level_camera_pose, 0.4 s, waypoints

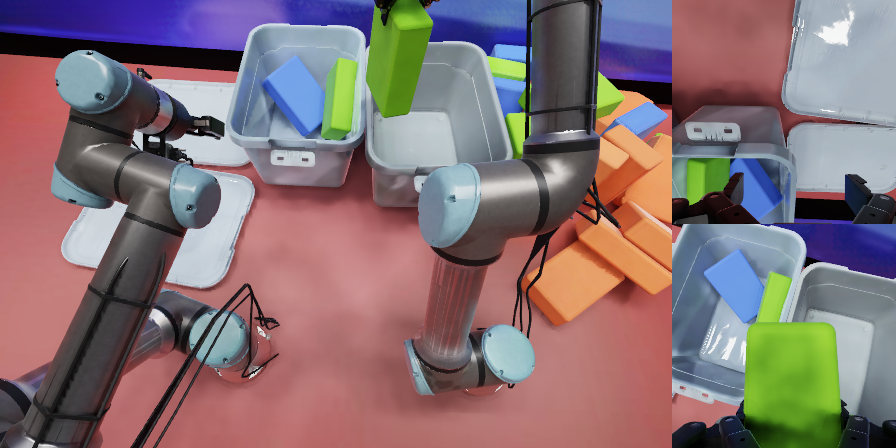R 133 445 715, -9 98 16, 97 5 25, 68. L -291 571 519, 4 86 51, -100 1 6, 88. Camera 999, 0 88 47, 100 0 0
R533611429491598516597505525068 L427643380504586551400501506088

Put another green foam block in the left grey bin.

R492636440491597524599507508028
